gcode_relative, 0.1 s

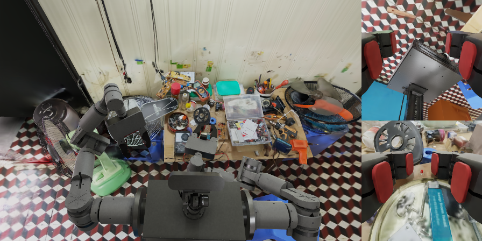R 606 -118 51, 87 -25 -43, -26 -96 4, 44. L 377 304 173, -16 -10 -98, 51 -86 0, 106. Camera -133 34 1333, 52 2 -85, 3 -100 -1

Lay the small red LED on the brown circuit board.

T1 G91 G1 X-0.4 Y-1.0 Z0.5 A-0.1 B0.0 C0.1 S50.3
